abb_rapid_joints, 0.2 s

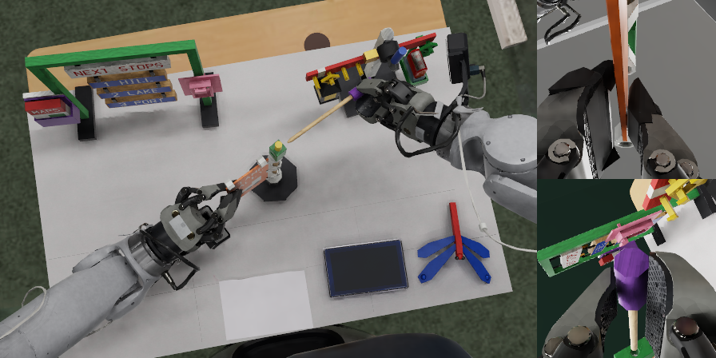R joints -8 -22 -10 -110 83 8 -5, 488 -161 253, 65 58 -49, -44 -24 -87, 15. L joints 37 -51 15 -74 -139 5 -66, 387 53 205, 41 -87 27, 90 43 1, 3. Camera 225 27 1186, 17 -3 -99, -17 -98 0
T_ROB_R: MoveAbsJ [-7.8,-21.5,-9.9,-110.3,82.7,8.1,-4.6], vmax, fine, tool0;
T_ROB_R: g_MoveTo 15.2;
T_ROB_L: MoveAbsJ [37.0,-50.5,14.6,-74.3,-139.2,5.0,-65.9], vmax, fine, tool0;
T_ROB_L: g_MoveTo 3.3;

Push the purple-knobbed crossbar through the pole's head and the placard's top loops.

T_ROB_R: MoveAbsJ [-8.1,-21.7,-10.0,-110.9,83.2,7.9,-5.2], vmax, fine, tool0;
T_ROB_R: g_MoveTo 0.0;
T_ROB_L: g_MoveTo 0.0;
